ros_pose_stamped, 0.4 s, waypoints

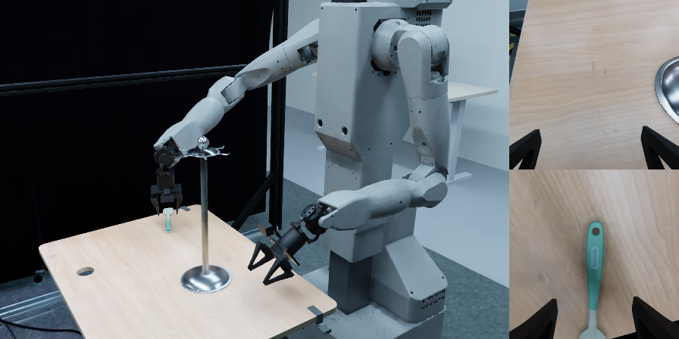R 607 -304 58, 0 -1 -100, 92 -38 0, 60. L 588 243 88, 82 -7 -56, -12 -99 -6, 81. Base. Camera 1200 1143 775, -52 -78 -34, -83 55 0
right_pose: {position: {x: 0.6072, y: -0.3041, z: 0.0579}, orientation: {x: 0.831, y: 0.556, z: -0.001, w: 0.003}}
right_gripper: {position: 0.0597}
left_pose: {position: {x: 0.5884, y: 0.2431, z: 0.0882}, orientation: {x: 0.881, y: -0.066, z: 0.468, w: 0.002}}
left_gripper: {position: 0.0810}
base: {forward: 0.0000, left: 0.0000, turn_left: 0.000}

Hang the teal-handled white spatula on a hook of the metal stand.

right_pose: {position: {x: 0.6068, y: -0.3041, z: 0.0429}, orientation: {x: 0.828, y: 0.561, z: -0.001, w: 0.002}}
right_gripper: {position: 0.0485}
left_pose: {position: {x: 0.5906, y: 0.2033, z: 0.1101}, orientation: {x: 0.849, y: -0.102, z: 0.516, w: 0.050}}
left_gripper: {position: 0.0806}
base: {forward: 0.0000, left: -0.0001, turn_left: 0.000}
